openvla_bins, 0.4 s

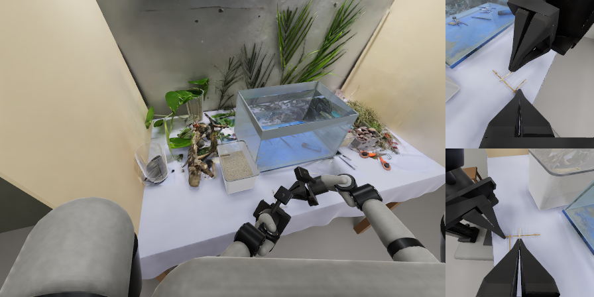R 224 168 710, -82 41 41, 0 -71 70, 1. L 197 213 698, 56 -3 83, 73 49 -47, 0. Base. Camera 663, 1 -70 -72

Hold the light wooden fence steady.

124 134 129 129 123 121 0 128 129 129 128 128 128 0 128 128 128
